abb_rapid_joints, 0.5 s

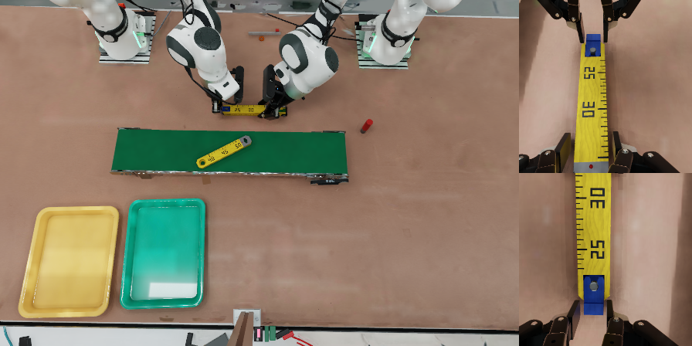R joints 61 17 -6 -139 -1 155 -34, 277 -124 28, 0 -1 -100, 100 0 0, 32. L joints -62 25 1 -129 -111 163 137, 277 30 16, 0 -57 -82, -100 0 0, 49. Camera 865 19 1036, -32 1 -95, -1 100 1
T_ROB_R: MoveAbsJ [61.5,17.3,-6.2,-138.8,-1.0,155.2,-33.5], vmax, fine, tool0;
T_ROB_R: g_MoveTo 32.2;
T_ROB_L: MoveAbsJ [-61.7,25.5,1.2,-129.3,-110.9,162.5,136.6], vmax, fine, tool0;
T_ROB_L: g_MoveTo 49.2;

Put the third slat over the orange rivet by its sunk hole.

T_ROB_R: MoveAbsJ [61.5,12.4,-6.4,-139.3,-1.8,150.9,-33.2], vmax, fine, tool0;
T_ROB_L: MoveAbsJ [-60.7,20.2,1.1,-133.7,-107.2,162.5,133.6], vmax, fine, tool0;
T_ROB_L: g_MoveTo 49.4;
